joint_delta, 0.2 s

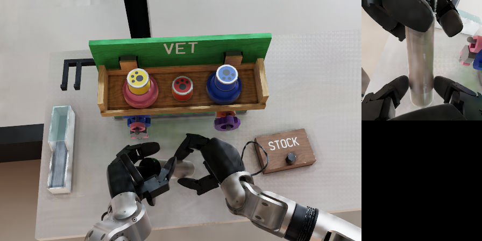R joints -30 -25 57 -2 14 33 -33, 287 32 67, 3 81 -58, 98 8 16, 34, tips -12 62 129, -13 104 126, -47 42 59. L joints -6 1 0 -37 -42 74 51, 291 66 143, 55 -82 -13, 71 55 -44, 41, tips 9 59 126, 9 107 132, 45 42 55. Camera 51 56 776, 43 -4 -90, -10 -100 0

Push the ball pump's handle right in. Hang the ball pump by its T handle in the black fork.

R497503502493498501500481i500500500 L526522488499511455477519t500498500i500502500
